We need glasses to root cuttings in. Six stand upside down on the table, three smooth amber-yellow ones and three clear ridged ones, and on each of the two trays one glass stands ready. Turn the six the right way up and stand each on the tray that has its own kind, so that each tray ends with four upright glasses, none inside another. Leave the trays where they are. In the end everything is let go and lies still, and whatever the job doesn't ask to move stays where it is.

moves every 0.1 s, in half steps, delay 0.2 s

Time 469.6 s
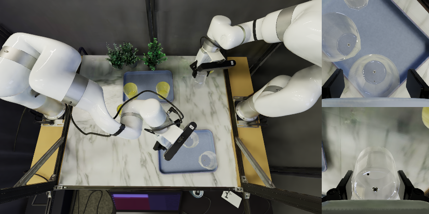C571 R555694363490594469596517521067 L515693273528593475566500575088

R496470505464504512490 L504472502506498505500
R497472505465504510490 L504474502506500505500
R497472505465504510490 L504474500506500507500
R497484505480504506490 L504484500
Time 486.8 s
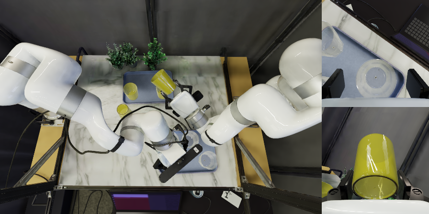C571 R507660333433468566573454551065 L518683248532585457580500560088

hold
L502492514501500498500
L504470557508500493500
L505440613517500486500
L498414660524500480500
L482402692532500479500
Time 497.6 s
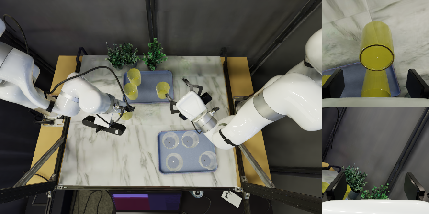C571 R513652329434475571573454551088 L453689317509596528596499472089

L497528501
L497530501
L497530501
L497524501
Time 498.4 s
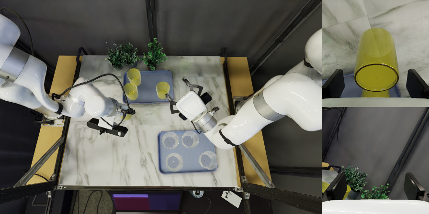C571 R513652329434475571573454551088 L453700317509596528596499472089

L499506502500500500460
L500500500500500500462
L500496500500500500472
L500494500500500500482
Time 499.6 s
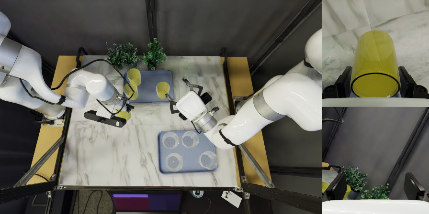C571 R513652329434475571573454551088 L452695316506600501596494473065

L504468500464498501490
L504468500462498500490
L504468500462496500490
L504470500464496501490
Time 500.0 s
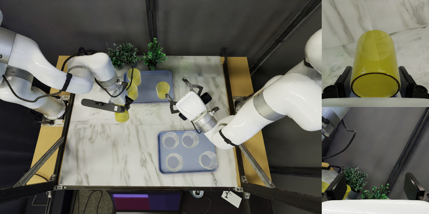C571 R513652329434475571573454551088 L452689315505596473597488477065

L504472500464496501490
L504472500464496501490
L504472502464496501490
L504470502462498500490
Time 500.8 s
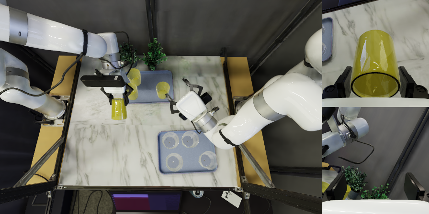C571 R513652329434475571573454551088 L452679315505573432598482488065

hold
L504494500494498499490
L515480507480490500490
L531460519463478498490
L549436536449470492490
L562416562442466482490
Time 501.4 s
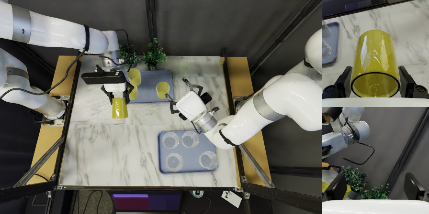C571 R513652329434475571573454551088 L455675315510565425598480496065

L566400590442464473490
L561394612445464466490
L548400619455468464490
L530422606468474470490
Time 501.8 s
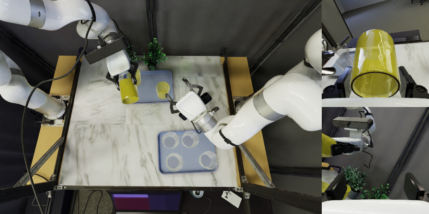C571 R513652329434475571573454551088 L467655330538524411590470530065

L514452570482484481490
L503484528494494493490
L500496504
hold
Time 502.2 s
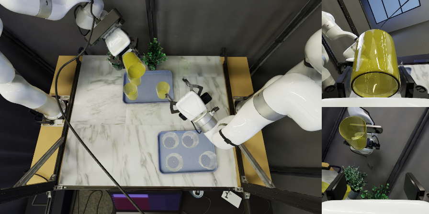C571 R513652329434475571573454551088 L473641347554498416578463550065

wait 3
R478496499498500499500
R428480499496498498500
R375454508
R352430524502500501500
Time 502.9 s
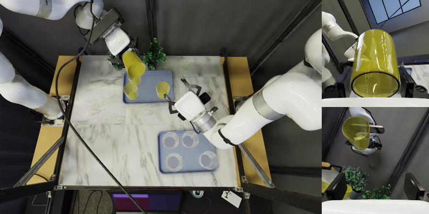C571 R509651328433476571572453552088 L473641348554498416577462551065

R364422536506500501500
R412438534
R466472517
R494494504
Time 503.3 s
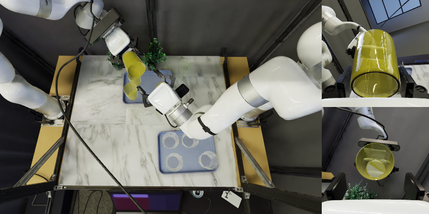C571 R482638333432475569570451552088 L473641348554498416577462551065

hold
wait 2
R491498509
R483494518502498501500
R481492522
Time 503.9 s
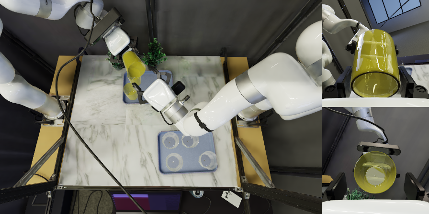C571 R480636334432475569571452552088 L473641348554498416577462551065

R482494520
R481494518
R483494518
R487494514
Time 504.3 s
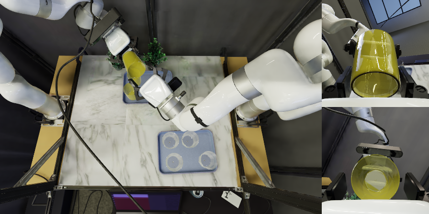C571 R476635338432474569571452552088 L473641348554498416577462551065

R490496511500500500490
R490496511500500500490
R494498508500502500460
R497498501500500500465
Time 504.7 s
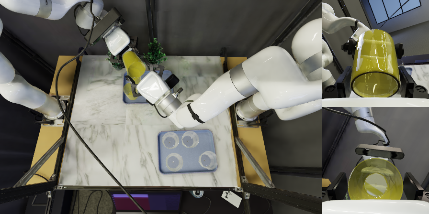C571 R473634341432474569570452552083 L473641348554498416577462551065

R500500500500500500472
R500500500500500500472
R500500500500500500472
R500498500 L499500502500500500525
R501494498 L498498504500500500525
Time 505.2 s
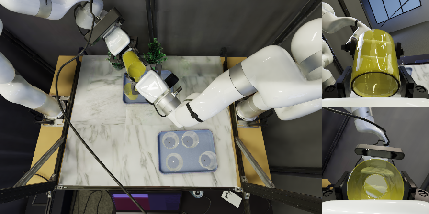C571 R473633342432474569571451552075 L473641348554498416577462551065

R502486496488508492490 L494492513508496506521
R503478493476516485490 L491488520516492512506
R501462487478514490490 L490480522516492508500
R503462488482510492490 L491482520513494506500
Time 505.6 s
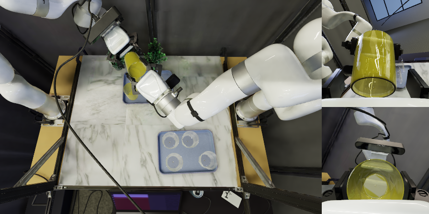C571 R473634342434483573570450551075 L472640350556503417578463551088

R502468490483510490490 L490484522512494508500
R502470492487508494490 L492486516509496504500
R498484495 L497492507
R499496497
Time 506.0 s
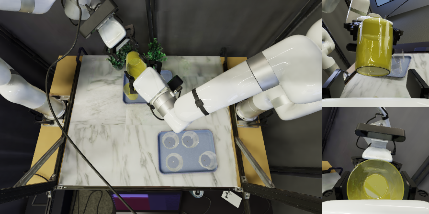C571 R474627340440498580571451551075 L470637354559514420578463551089

hold
hold
R499514506496500498490
R503554526485506491490
R510604551470514484490
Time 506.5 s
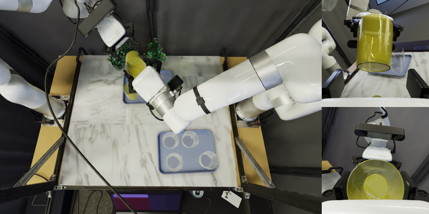C571 R474627340441500581571452552075 L470636354559515421577462551089

R516642565456518480490
R524662566445524481490
R531666561438528487490
R530658549435530492490
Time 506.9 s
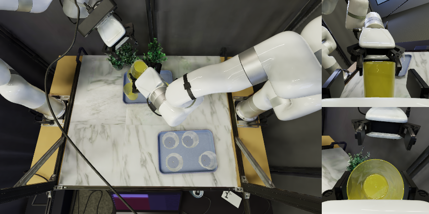C571 R477651349451529582571458557075 L470636354559515421577462551089

R525640540435532498490
R516612532440532505490
R510584527452530509490
R502556521465524510490
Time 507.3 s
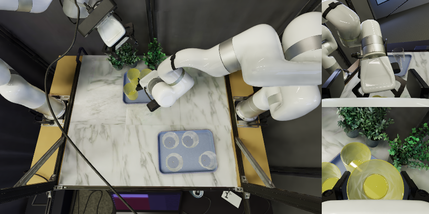C571 R482682358469568566582484555075 L470636354559515421577462551089

R500532515480514506490
R501510507493506501490
hold
hold
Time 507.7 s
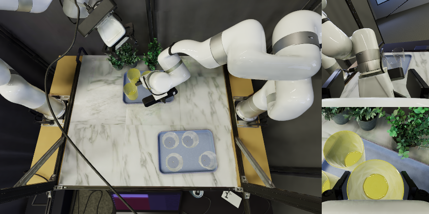C571 R483693361474580554590500544075 L470636354559515421577462551089

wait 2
R497512501
R497524501
R500532500
R502518501
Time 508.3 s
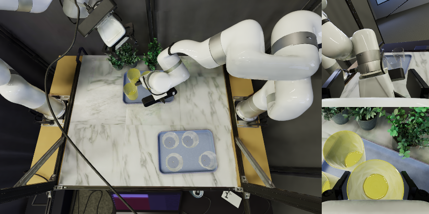C571 R482694361474580553590500543075 L470636354559515421577462551089

R502510501
R501510503
R501508503500498500515
R502504501500498500515
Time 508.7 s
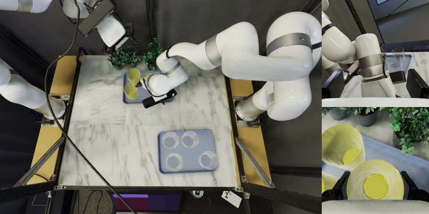C571 R482698361474580553590500544075 L470636354559515421577462551089

R502502501500500500513
hold
hold
hold
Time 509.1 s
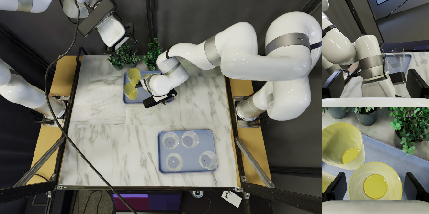C571 R482698361474580553590500544088 L470636354559515421577462551089

hold
R500488500
R500478500
R498470499
R499470497498500499500
R499472497496500498500
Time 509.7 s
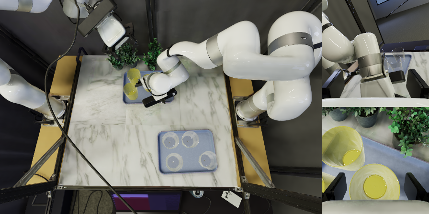C571 R483696362474581553590500544088 L470636354559515421577462551089

R498472499
R500470500496500500500
R498470499
R499482502
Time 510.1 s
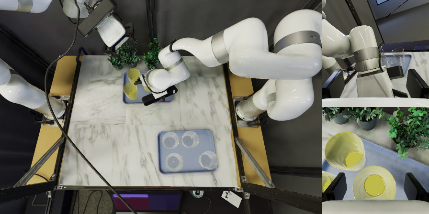C571 R483690361475582551590500544088 L470636354559515421577462551089

R500494500
hold
hold
hold
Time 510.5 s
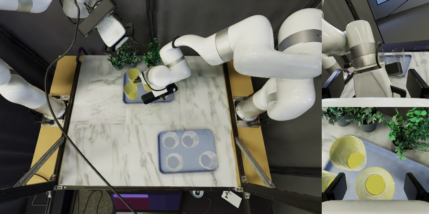C571 R483687361475583551590501544088 L470636354559515421577462551089

hold
R425398461496486522500
R317182382492458569500
R354224406496468560500
R416254424499478550500
R464384455498486523500
R483432479500494513500
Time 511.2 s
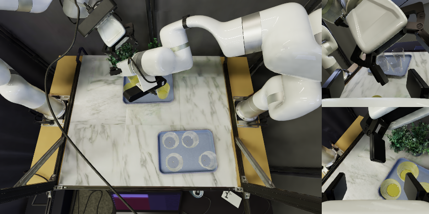C571 R458643345440570539574530560088 L470636354559515421577462551089

R502506501
R500504500
R499500502
hold
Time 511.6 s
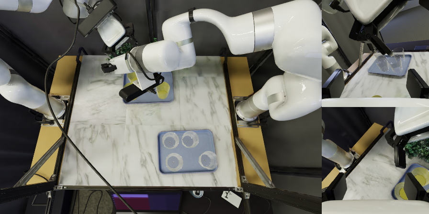C571 R455631341433565536568536564088 L470636354559515421577462551089

hold
hold
hold
hold
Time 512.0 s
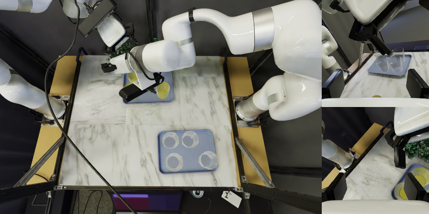C571 R455631341433564536568536563088 L470636354559515421577462551089

hold
hold
hold
hold
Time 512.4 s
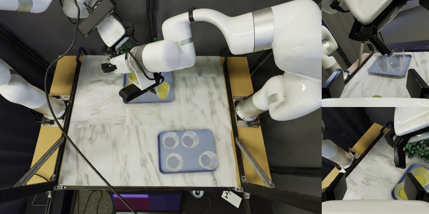C571 R455631341433564536568536563088 L470636354559515421577462551089

hold
hold
hold
hold
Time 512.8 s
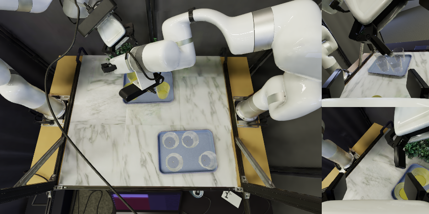C571 R455631341433564536568536563088 L470636354559515421577462551089

done
